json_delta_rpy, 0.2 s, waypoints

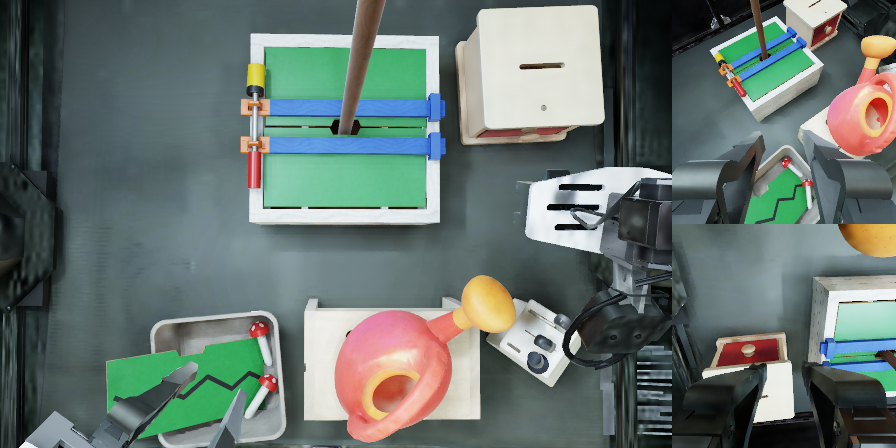R 46 -218 234, 18 8 -98, 1 100 8, 28. L -120 88 312, 53 -36 -77, -58 -82 -1, 33. Camera -2 3 701, 3 -3 -100, 0 -100 3

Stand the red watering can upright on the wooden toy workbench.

{"right": {"position": {"x": 0.0, "y": -0.1, "z": 0.0}, "rotation": {"roll": 0.0, "pitch": -0.1, "yaw": 0.1}}, "left": {"position": {"x": -0.6, "y": 9.7, "z": 2.0}, "rotation": {"roll": -0.4, "pitch": 0.4, "yaw": 0.3}, "grip": 0.53}}
